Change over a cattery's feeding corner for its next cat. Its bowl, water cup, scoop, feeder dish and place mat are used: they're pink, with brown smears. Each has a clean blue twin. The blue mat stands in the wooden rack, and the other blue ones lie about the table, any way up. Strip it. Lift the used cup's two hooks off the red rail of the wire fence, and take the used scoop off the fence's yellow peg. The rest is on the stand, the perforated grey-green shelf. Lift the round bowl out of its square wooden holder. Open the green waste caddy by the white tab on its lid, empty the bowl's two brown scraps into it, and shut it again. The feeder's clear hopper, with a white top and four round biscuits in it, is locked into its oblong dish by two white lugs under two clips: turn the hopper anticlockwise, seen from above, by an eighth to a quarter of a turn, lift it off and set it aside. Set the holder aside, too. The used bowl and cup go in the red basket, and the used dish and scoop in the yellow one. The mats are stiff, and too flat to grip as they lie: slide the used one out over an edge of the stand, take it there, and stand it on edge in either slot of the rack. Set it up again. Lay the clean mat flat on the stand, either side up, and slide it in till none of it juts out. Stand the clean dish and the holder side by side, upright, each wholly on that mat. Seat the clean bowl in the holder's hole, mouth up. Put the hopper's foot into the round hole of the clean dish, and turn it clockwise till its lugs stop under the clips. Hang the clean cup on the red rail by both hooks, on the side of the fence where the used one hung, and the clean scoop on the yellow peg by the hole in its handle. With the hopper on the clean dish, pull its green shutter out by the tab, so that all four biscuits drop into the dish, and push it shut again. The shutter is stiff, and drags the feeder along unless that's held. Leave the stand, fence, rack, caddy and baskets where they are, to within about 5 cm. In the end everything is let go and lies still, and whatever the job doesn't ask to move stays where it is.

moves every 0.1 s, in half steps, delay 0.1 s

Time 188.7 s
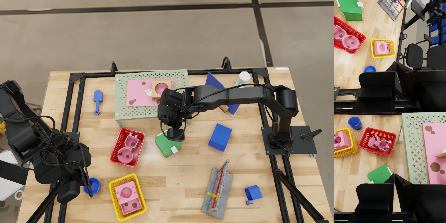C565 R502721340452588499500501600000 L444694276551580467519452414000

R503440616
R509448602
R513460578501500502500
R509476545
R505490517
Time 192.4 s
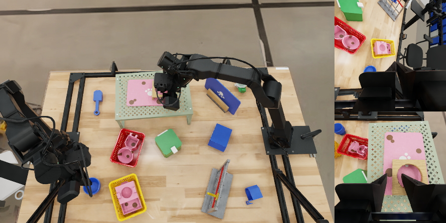C565 R498718366451587499501501600032 L444694276551580467519452414000

R498504501500500500468
R500498500500500500468
R500500500500500500480
R499500498500500500487
R500500500500500500488
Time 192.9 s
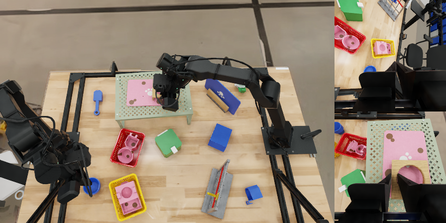C565 R498719366452588499501501600013 L444694276551580467519452414000

R500498500500500500488
R502478499
R500454500
R502440499
R502442499
R502468499
R500492500
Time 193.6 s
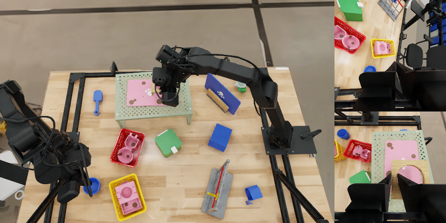C565 R498708366451587499501501600013 L444694276551580467519452414000

hold
hold
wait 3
R484484475512488507490
R460448428534464523490
R453436412539458526490
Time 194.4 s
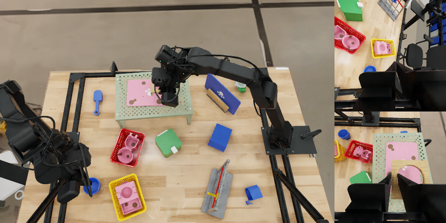C565 R496706363449586501496496600013 L444694276551580467519452414000

R475458449523476516490
R495488491507496504490
R502500506
hold
hold
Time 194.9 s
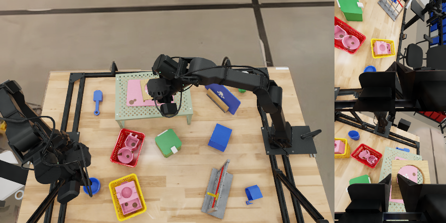C565 R491700354440580505481480596013 L444694276551580467519452414000

hold
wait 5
R495510476499492498490
R487542414498470492490
R484582332498442486490
R499616263499420482490
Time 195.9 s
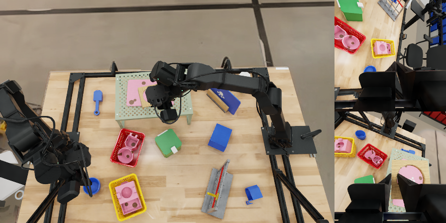C565 R490705344442582496469482593013 L444694276551580467519452414000

R534632219496406480490
R575636211496400480490
R610628230494402481490
R629612274495414483490
R618584336496432487490
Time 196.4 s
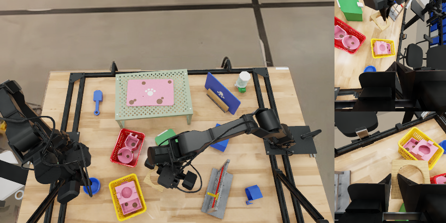C565 R507735278477588458409496541013 L444694276551580467519452414000

R580552403498458492490
R533520465499484496490
R505504496
hold
hold
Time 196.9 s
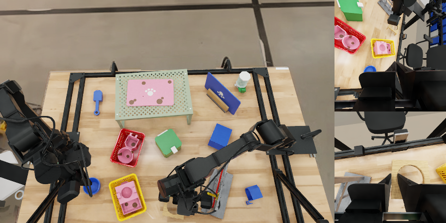C565 R520744262493588452401502517013 L444694276551580467519452414000

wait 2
R500508500
R501514498
R500516500
R501510502
R500510500
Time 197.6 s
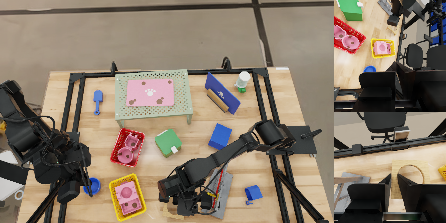C565 R520746262493588452401502517013 L444694276551580467519452414000

R500512500
R501514502
R500510500
R500512500
R501512502
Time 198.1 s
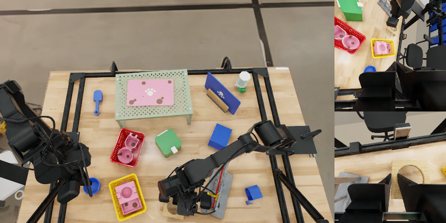C565 R520749262493588452401502517013 L444694276551580467519452414000

R501514502
R502510499
R502508499
R501510502
R500510500
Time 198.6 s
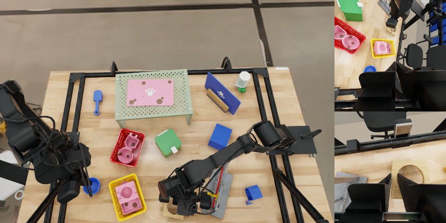C565 R520751262493588452401502517013 L444694276551580467519452414000

R500512500
R502512499
R502508499
hold
hold
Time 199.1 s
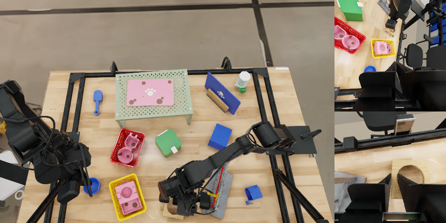C565 R520753262493588452401502517013 L444694276551580467519452414000

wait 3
R499500502500500500516
R499500502500500500516
R500500500500498500513
hold
hold
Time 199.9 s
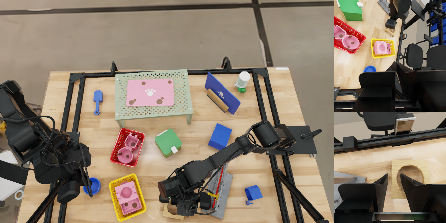C565 R520753262494588452401502517027 L444694276551580467519452414000

hold
hold
R501486504
R503474512
R501462512
R501462512
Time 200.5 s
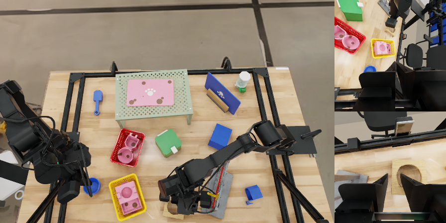C565 R521750263494588452401502516027 L444694276551580467519452414000

R502478506
R499492502
hold
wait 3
L504500501
L511500503501496502500
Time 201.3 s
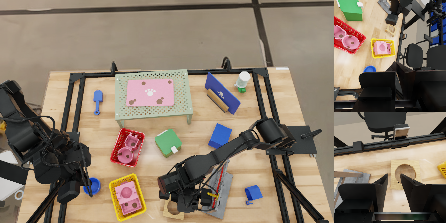C565 R520746264494588452401502516027 L444694276551580467519452414000

L524500510501492504500
L538498516502486506500
L550498523500482508500
L561498530501478510500
L570502540500474513500
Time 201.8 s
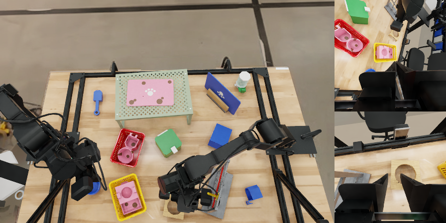C565 R520746264494588452401502516027 L453694280550582473531454417000

L577502550498470515500
L583506563498468515500
L589508576496466516500
L590512592494464516500
L588514607492462517500
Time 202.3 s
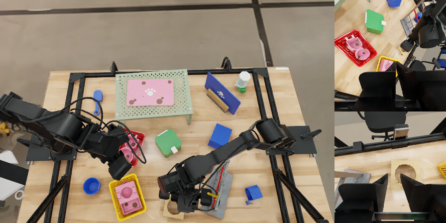C565 R520746264494588452401502516027 L471696294546587484555458428000

L582518624490460515500
L576520636487460514500
L565524648485460513500
L550528656484460511500
L536530663484460509500
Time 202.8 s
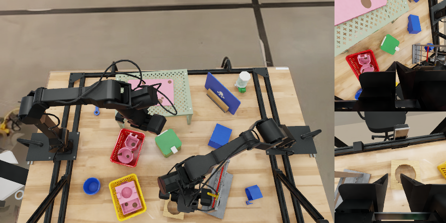C565 R520746264494588452401502516027 L492702330537592490583462460000

L520532665483462507500
L505534663483462505500
L492532657485464505500
L481532647486466502500
L473530633487470500500
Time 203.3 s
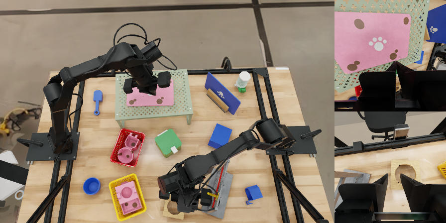C565 R520746264494588452401502516027 L493710372536593489593463496000

L468530616487472500500
L465526600489476499500
L469520578492482500500
L475514555494488500500
L484508532496494499500
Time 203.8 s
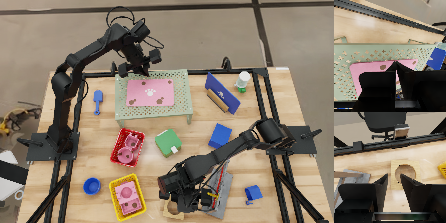C565 R520746264494588452401502516027 L484717397539591488591464519000

L495504512
hold
hold
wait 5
L500504500
L500506500
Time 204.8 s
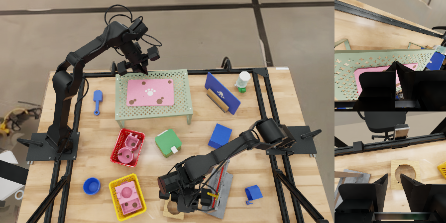C565 R520746264494588452401502516027 L483718400539591487591464521000

L501508498
L501508498
L501504498
L501506498
L501506498
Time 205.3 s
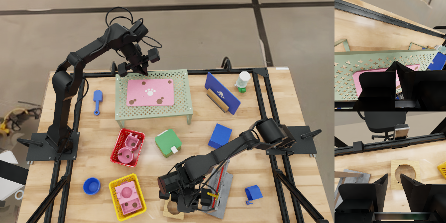C565 R520746264494588452401502516027 L483720399539591487591464521000

L501508498
L501508498
L502508499
L500508500
L500510500
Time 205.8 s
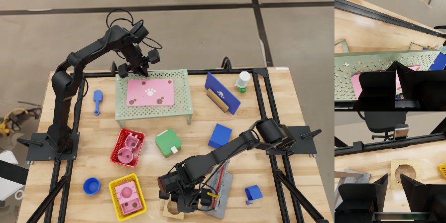C565 R520746264494588452401502516027 L483722399540591488591463521000

L500500500
L500500500
L500500500
hold
hold
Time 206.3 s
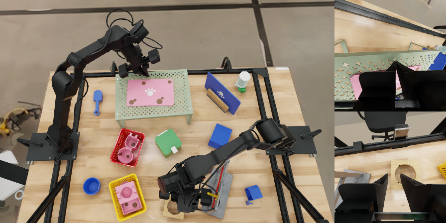C565 R520746264494588452401502516027 L484722399540591488591463521000

L499500496
L500498492
L503502480
L505500474
L502500479
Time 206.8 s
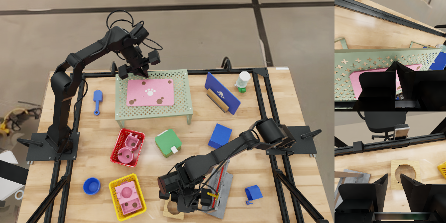C565 R520746264494588452401502516027 L484722397540591488591463521000

L503500480
L505500476
L505502476
L503500476
L505500474
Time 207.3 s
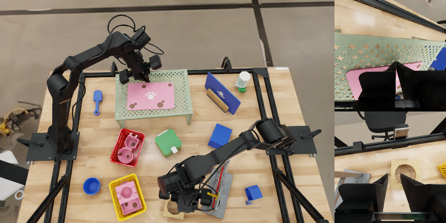C565 R520746264494588452401502516027 L485722391540591488591463521000

L504502478
L504500478
L502502479
L503502476
L504500484
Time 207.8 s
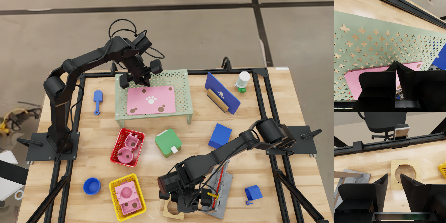C565 R520746264494588452401502516027 L486722386540591488591463521000

L502500487
L502500485
L503502482
L502502485
L501500489
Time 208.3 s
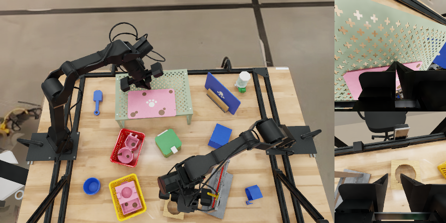C565 R520746264494588452401502516027 L487722382540591488591463521000

L501500489
L503500489
L503500489
L502500487
L501500489
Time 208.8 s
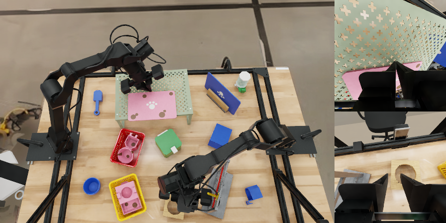C565 R520746264494588452401502516027 L487722380539591488591463521000

L501502489
L501500489
L500500494
L500500494
L502500491
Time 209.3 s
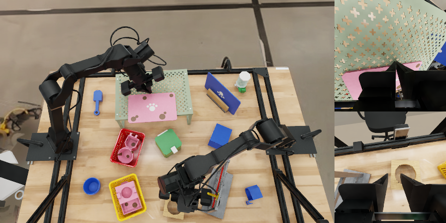C565 R520746264494588452401502516027 L488722378540591488591463521000

L500502487
L500502487
L502500491
L503500495
hold
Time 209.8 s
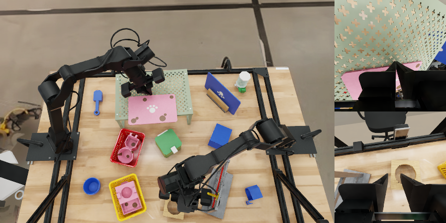C565 R520746264494588452401502516027 L488722376540591488591463521000

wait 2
L497464509
L492430523
L492444517
L498480507
hold
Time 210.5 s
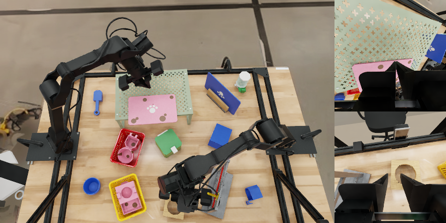C565 R520746264494588452401502516027 L487713379539591488591464521000

hold
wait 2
R497500505502504501500
R491500517509510502500
R479498533518518503500
R467494551526526503500
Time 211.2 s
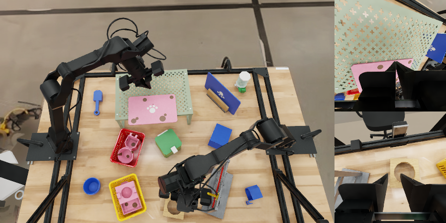C565 R519746266491589456402500520027 L488713378539591488591464520000

R461488566533534505500
R459484581539540505500
R458478592542544508500
R459466600545546512500
R464458604546548514500
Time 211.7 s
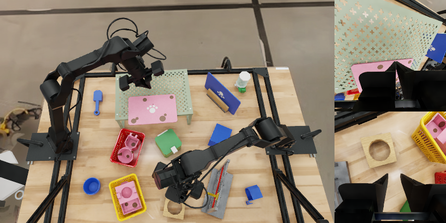C565 R510742284478597491413485546027 L488713378539591488591464520000

R470448605544546516500
R476444601542542517500
R483440591539540518500
R488442581535534519500
R493448567528528517500
